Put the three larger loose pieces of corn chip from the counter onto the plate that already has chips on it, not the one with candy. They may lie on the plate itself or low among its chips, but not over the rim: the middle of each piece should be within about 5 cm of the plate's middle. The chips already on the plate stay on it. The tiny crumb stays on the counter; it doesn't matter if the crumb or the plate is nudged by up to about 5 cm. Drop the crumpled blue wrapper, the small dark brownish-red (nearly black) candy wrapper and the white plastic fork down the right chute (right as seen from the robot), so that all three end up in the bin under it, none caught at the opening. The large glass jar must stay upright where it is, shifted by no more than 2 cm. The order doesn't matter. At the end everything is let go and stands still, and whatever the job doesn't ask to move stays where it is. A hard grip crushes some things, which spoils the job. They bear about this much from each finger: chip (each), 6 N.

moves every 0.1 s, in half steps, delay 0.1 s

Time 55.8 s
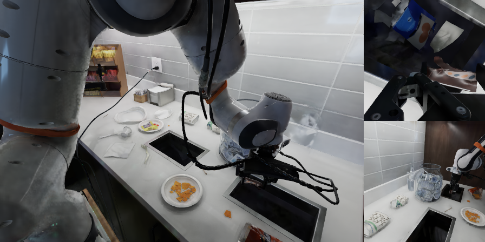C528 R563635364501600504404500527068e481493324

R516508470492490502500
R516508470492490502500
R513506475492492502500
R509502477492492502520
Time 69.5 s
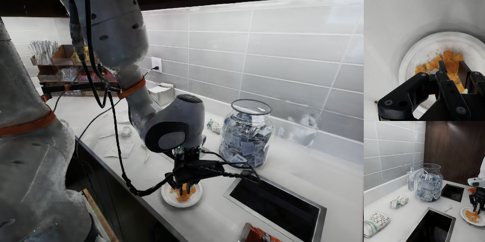C528 R499634357496600500404496471024e444477319

R465490516500506492500
R467490518502506491500
R474490514503506493500
R482496510503506493500
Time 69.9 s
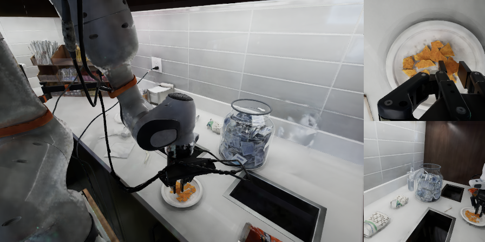C528 R494634359497600499404497471024e441477319

R490502508503504493500
R492506508503504493500
R490510508503504493500
R490512510501504494500
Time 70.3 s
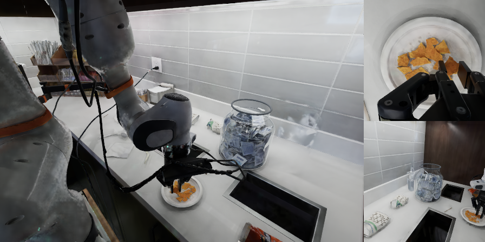C528 R492635359497600499404497472024e440477319

R492512510501504496500
R496512509501504496500
R500508508501504496510
R502506508501502494510
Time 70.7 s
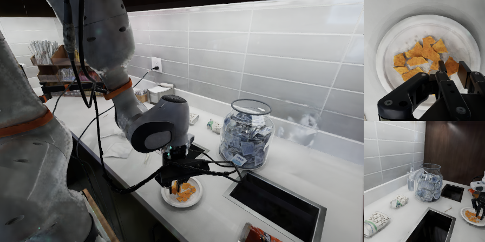C528 R491636360497600500404497473025e441477320

R502504508501502494507
R502502508501502494500
R501502506
R501502504
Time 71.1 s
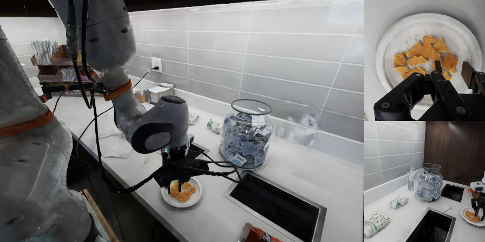C528 R491636360499600500404499473034e442477320

hold
hold
hold
hold
